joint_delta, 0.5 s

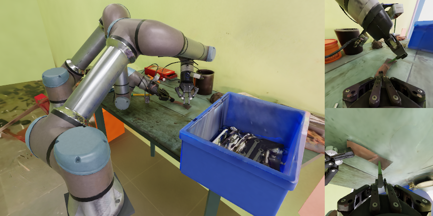R joints 114 -35 51 -67 -110 158, 572 -9 50, -41 -56 -72, 81 -59 0, 20. L joints 62 -44 134 -238 -97 -175, 561 112 17, 68 -51 -53, -60 -80 -1, 0. Camera -23 -685 503, 48 74 -48, 84 -54 1

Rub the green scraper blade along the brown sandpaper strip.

R512525457544500517480 L500501501502500500499
